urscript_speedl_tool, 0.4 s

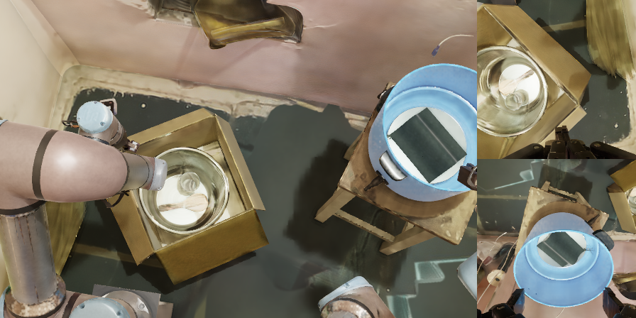R 450 952 216, 7 89 46, -99 0 15, 87. L -329 1510 419, 1 100 5, -93 -1 36, 0. Camera 1369, 0 97 24, 100 0 0

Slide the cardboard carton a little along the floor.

speedl(in_tool([0.000, 0.000, 0.000, 0.00, 0.00, 0.00]), a=5) # right
rq_move(0) # right
speedl(in_tool([-0.006, 0.006, 0.180, 0.01, 0.03, 0.02]), a=5) # left
rq_move(255) # left
